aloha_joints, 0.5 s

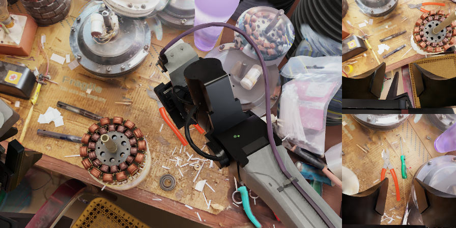R joints 50 132 108 -16 -1 -8, 396 61 85, 48 59 -65, 82 -57 10, 55. L joints -47 40 42 -44 -21 -16, 184 279 177, 74 -27 -62, -35 -93 -2, 60. Camera 153 -3 748, 28 11 -95, 35 -94 0
[-0.823, 0.695, 0.730, -0.763, -0.368, -0.282, 0.69, 0.866, 2.309, 1.879, -0.279, -0.013, -0.139, 0.63]

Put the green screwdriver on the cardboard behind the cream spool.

[-0.823, 0.695, 0.730, -0.763, -0.368, -0.282, 0.69, 0.856, 2.153, 1.789, -0.347, -0.092, -0.084, 0.63]
